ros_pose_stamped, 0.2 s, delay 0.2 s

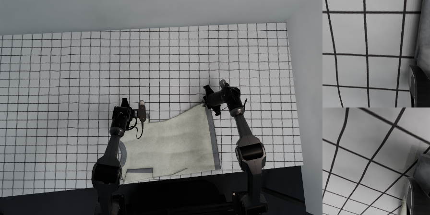R 457 -143 32, -1 36 -93, -93 -36 -12, 12. L 419 221 37, 12 1 -99, -99 -1 -12, 12. Camera 240 65 1461, 14 0 -99, -4 -100 0
right_pose: {position: {x: 0.4574, y: -0.1431, z: 0.0316}, orientation: {x: -0.817, y: 0.547, z: 0.108, w: 0.149}}
right_gripper: {position: 0.0118}
left_pose: {position: {x: 0.4192, y: 0.2209, z: 0.0370}, orientation: {x: -0.709, y: 0.703, z: -0.039, w: 0.044}}
left_gripper: {position: 0.0119}

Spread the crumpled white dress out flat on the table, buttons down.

right_pose: {position: {x: 0.4405, y: -0.1458, z: 0.1045}, orientation: {x: -0.820, y: 0.540, z: 0.044, w: 0.183}}
right_gripper: {position: 0.0000}
left_pose: {position: {x: 0.4023, y: 0.2210, z: 0.1070}, orientation: {x: -0.698, y: 0.703, z: -0.084, w: 0.103}}
left_gripper: {position: 0.0000}
